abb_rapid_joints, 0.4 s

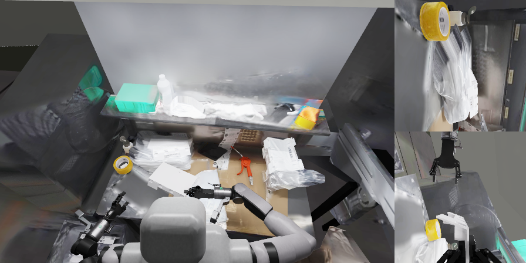R joints 19 49 -50 -100 -41 -48 -10, 316 27 557, 7 100 5, 21 -6 98, 4. L joints 46 12 -44 -122 -132 50 21, 305 340 517, 88 -38 -29, 29 -7 96, 69. Camera -97 -54 1542, 63 2 -78, -1 -100 -3
T_ROB_R: MoveAbsJ [18.6,49.3,-50.1,-100.4,-40.9,-47.8,-10.0], vmax, fine, tool0;
T_ROB_R: g_MoveTo 4.0;
T_ROB_L: MoveAbsJ [45.5,11.6,-44.3,-122.2,-132.1,50.3,20.9], vmax, fine, tool0;
T_ROB_L: g_MoveTo 69.4;

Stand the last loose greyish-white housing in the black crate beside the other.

T_ROB_R: MoveAbsJ [22.7,33.6,-54.4,-101.8,-41.4,-30.4,2.3], vmax, fine, tool0;
T_ROB_R: g_MoveTo 0.0;
T_ROB_L: MoveAbsJ [47.6,13.4,-42.4,-127.5,-134.5,48.6,17.9], vmax, fine, tool0;
T_ROB_L: g_MoveTo 70.4;
